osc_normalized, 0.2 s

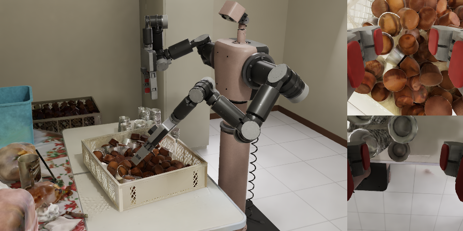R 332 -416 217, -2 1 -100, 1 -100 -1, 106. L 565 201 151, 38 -52 -76, -74 -66 8, 73. Camera 955 1675 886, -32 -88 -34, -94 34 0

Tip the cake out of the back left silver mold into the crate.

[0.000, 0.000, 0.000, 0.000, 0.000, 0.000, -1.00, 0.036, 0.051, -0.029, -0.002, 0.004, 0.011, -0.36]
